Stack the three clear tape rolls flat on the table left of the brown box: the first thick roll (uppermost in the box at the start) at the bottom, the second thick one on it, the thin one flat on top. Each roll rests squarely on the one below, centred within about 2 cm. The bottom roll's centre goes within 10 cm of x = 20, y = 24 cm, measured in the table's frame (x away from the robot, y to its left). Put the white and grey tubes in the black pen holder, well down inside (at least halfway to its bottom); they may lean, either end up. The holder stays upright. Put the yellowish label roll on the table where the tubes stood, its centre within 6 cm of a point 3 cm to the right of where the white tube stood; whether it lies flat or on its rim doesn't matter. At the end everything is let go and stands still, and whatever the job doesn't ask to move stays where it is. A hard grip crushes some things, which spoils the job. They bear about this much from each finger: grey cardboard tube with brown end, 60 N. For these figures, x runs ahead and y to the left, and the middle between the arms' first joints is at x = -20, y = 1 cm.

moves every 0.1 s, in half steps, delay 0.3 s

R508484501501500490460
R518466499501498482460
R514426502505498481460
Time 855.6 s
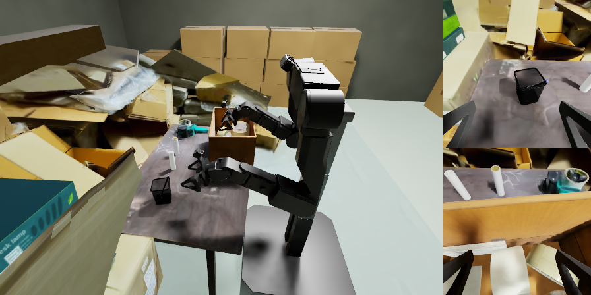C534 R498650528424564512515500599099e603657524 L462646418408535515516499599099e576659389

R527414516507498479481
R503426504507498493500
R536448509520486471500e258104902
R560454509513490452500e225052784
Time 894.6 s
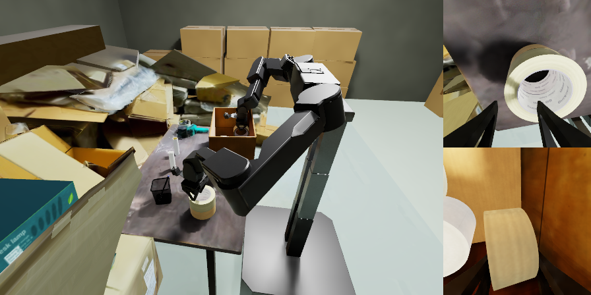C534 R531664552504596527506473596047e556578590 L474662409499600503544497590046e508582347

R469388468489494510490e523444507 L487390536539494506500
R462394459477494511490 L489390536539492506500
R445390460474496518490 L489390538537492507500e525502478
R439396456472498518490 L491390538537494505500e522508483
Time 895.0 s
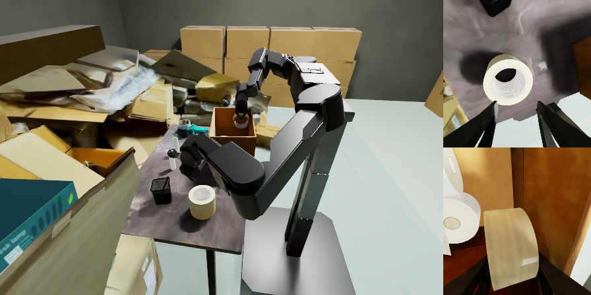C534 R529644549505596527506473596047e557566591 L473643418499595530540473587046e514579340

R436406447472496518490 L498396539539494502500
R427412442473498520490e484466490 L499406535537494503500
R428434440478498515490e461468482 L498418529533496503500
R427446442488496516490 L497434523527496502500
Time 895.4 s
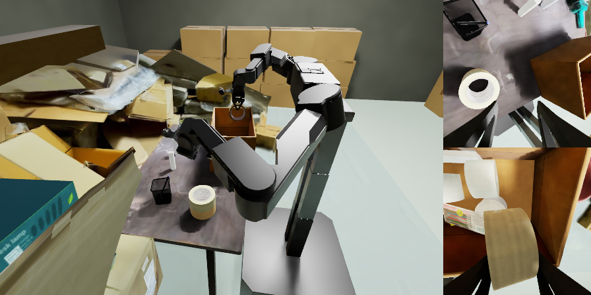C534 R522625539500600508504492600047e561559592 L471621426495584555536451579046e518578337

R441462442487498510490 L501448522524496498500e505536503
R462476463493498507490 L502468514514498502500e501538506
R464488461493498505490 L504488528510500502500
R460496449490500503490e452500475 L506500538506502499500
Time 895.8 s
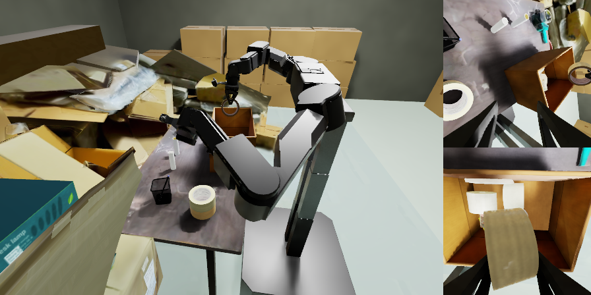C534 R511614528493600493503507600047e556556589 L470606432492570571534435568046e519579336

R449494431487496506490e434504465 L503498544508502501500
R463490457493496505490 L502500528506502501500e487538522
R464492461492500503490 L504512524e489544522
R460498449490500503490 L503522532
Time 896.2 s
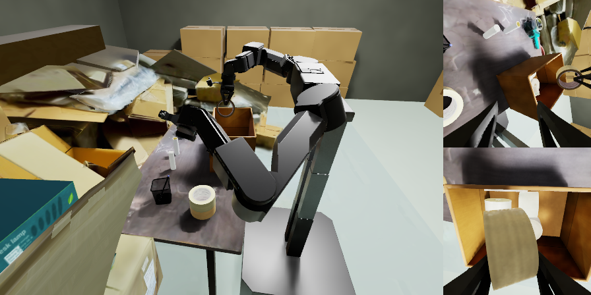C534 R504612519490599487502513599047e548556586 L469603436490565575533431564046e518585338

R451498428489496506490 L502526540
R468496450492496503490 L504518524
R469496456490500503490 L504520514
R460496449488502504490 L501518510e496522513
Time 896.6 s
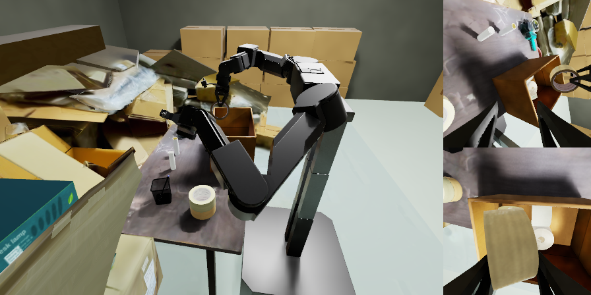C534 R497612510488598481501519598047e540558581 L469605442490563577534430563046e515591342

R451496430486498504490 L500520514e494526517
R468496448492496503490 L504512516
R469496454492500503490 L497506507
R460496449490500503490 L495506505
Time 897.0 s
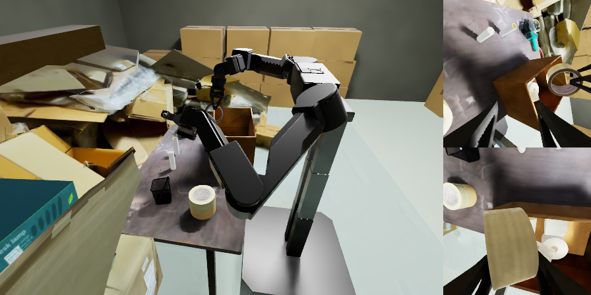C534 R491612501486596475500525597047e532562576 L469608445490564576534431563046e513593345

R453496428486498504490 L495510509
R468496450490498503490e467528467 L497510509
R471496458492498501490 L496510503
R466496459490500503490 L496508499
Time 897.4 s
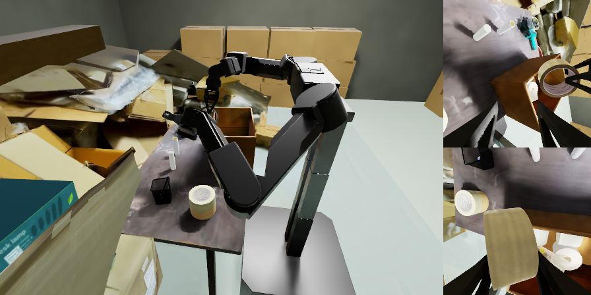C534 R483611489484594469498531595047e525566569 L469609447491564577535430562046e512595347

R464494451490500503490 L498508498
R473496453492498503490 L498508498
R477496469494500503490 L498508498
R478496477495500505490 L498506498
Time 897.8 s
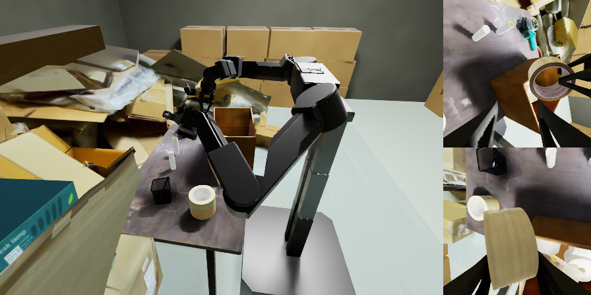C534 R479611483484592465498536593047e520570564 L469609448491563577535430562046e512596347

R481494479495500505490
R485496478
R485494478
R485494478496498503490
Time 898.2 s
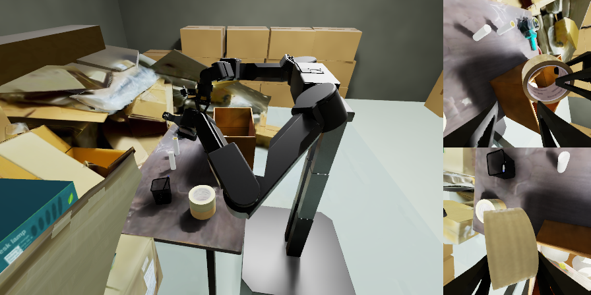C534 R475611478483591461497539592047e517572560 L469610448491564577534430562046e512596347

R483494480
R485496484
R490496487
R495496491
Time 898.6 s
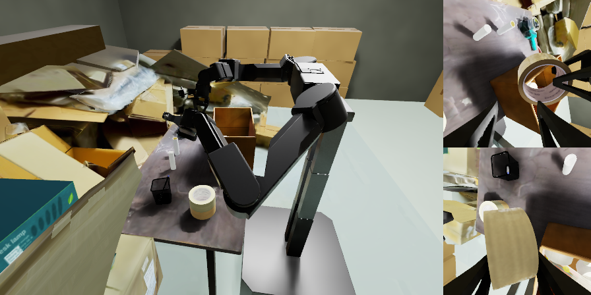C534 R474611475483590460496540592047e515572558 L469610448491564577534430563046e512596347

R495496493
R495496493
R497496494
R497498496
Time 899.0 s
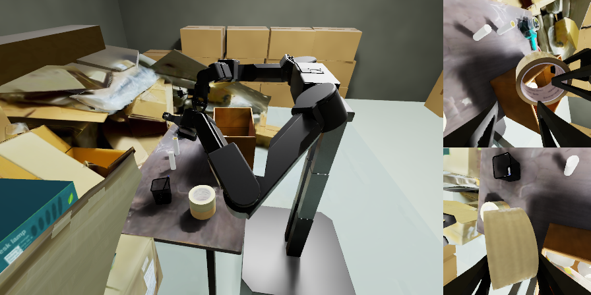C534 R473611474483590460496540591047e515572557 L469610447491564577534430563046e512596347

hold
hold
hold
hold
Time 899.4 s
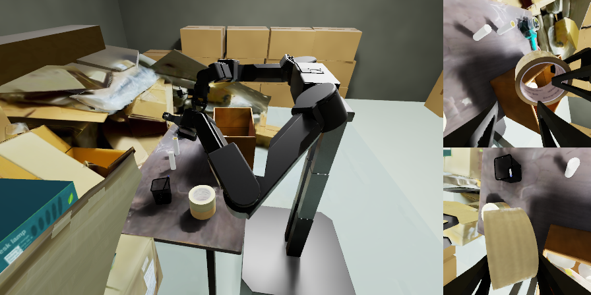C534 R472611473483590459496541591047e514573556 L469610447491564577534430563046e512596348

L499516520498498500500
L498532541496498501500
L508540553
L505540546496502499500
L499536533
L499530533
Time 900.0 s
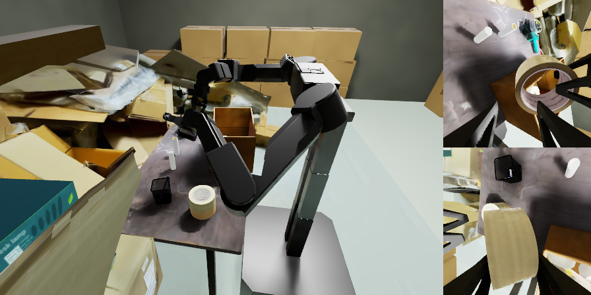C534 R472611473483590459496541591047e514573556 L468613452489564576534431564046e510598351

L499528533
L498530531
L499520518
L501508506
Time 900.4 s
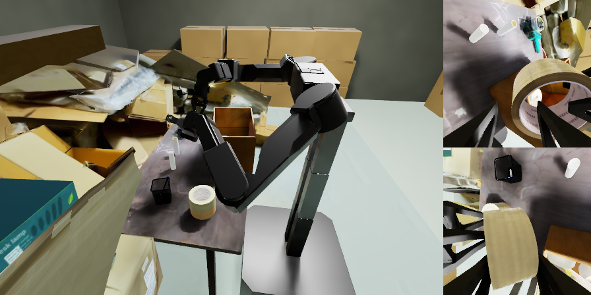C534 R472611473483590459496541591047e514573556 L468620460489566575534432565046e506602357

L500500498500500500460
L500498498500500500460
L500498498500500500467
L497500496500500500485
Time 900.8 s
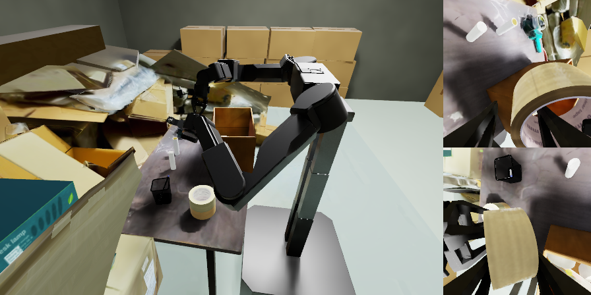C534 R472611473483590459496541591047e514573556 L468623463489566574534432565033e505603360

L497498496500500500485
L497498496500500500485
R500498502498500500517
R500498502498500500517
R500498502498500500516
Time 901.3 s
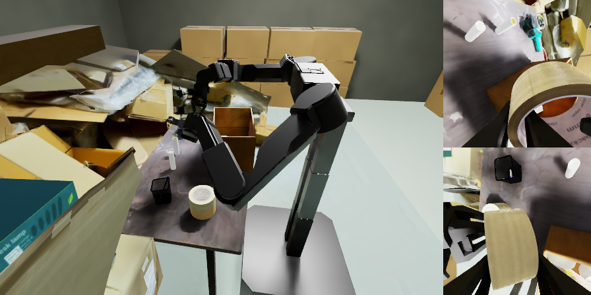C534 R472611473482590459496541591048e514573556 L468623463490566575534432565016e505603360

R503504504
R501506504 L502496502
R500506502 L502498502
R502504502
